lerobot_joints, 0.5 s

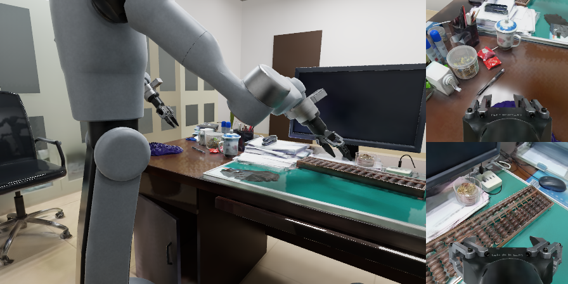R joints -20 64 -22 73 93 -29 76, 680 -306 72, 51 -41 -75, -47 -87 16, 102. L joints -12 14 80 -100 -51 5 43, 370 415 118, 43 -51 -75, -77 -64 0, 44. Camera -142 -814 313, 50 84 -21, 86 -51 0
{"right_j1.pos": -20.5, "right_j2.pos": 64.0, "right_j3.pos": -21.7, "right_j4.pos": 72.8, "right_j5.pos": 92.6, "right_j6.pos": -29.4, "right_j7.pos": 76.3, "right_grip.pos": 100, "left_j1.pos": -11.6, "left_j2.pos": 13.8, "left_j3.pos": 79.6, "left_j4.pos": -99.5, "left_j5.pos": -50.9, "left_j6.pos": 4.9, "left_j7.pos": 43.2, "left_grip.pos": 44}

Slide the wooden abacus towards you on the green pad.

{"right_j1.pos": -11.6, "right_j2.pos": 70.5, "right_j3.pos": -26.3, "right_j4.pos": 53.9, "right_j5.pos": 92.8, "right_j6.pos": -27.3, "right_j7.pos": 72.6, "right_grip.pos": 100, "left_j1.pos": -11.6, "left_j2.pos": 13.8, "left_j3.pos": 79.6, "left_j4.pos": -99.5, "left_j5.pos": -50.9, "left_j6.pos": 4.9, "left_j7.pos": 43.2, "left_grip.pos": 44}
